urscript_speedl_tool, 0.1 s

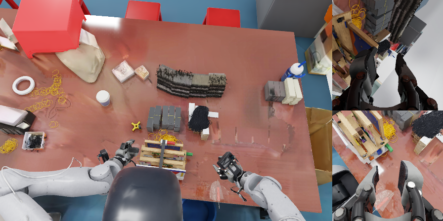R 241 1131 294, -60 54 58, 70 1 71, 34. L -140 1152 387, 37 53 76, -19 -76 62, 28. Camera 1396, 1 90 44, 100 -1 0

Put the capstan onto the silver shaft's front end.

speedl(in_tool([-0.029, 0.012, -0.029, -0.08, 0.12, 0.12]), a=5) # right
rq_move(179) # right
speedl(in_tool([0.062, 0.039, 0.019, -0.57, -0.17, 0.14]), a=5) # left
rq_move(194) # left
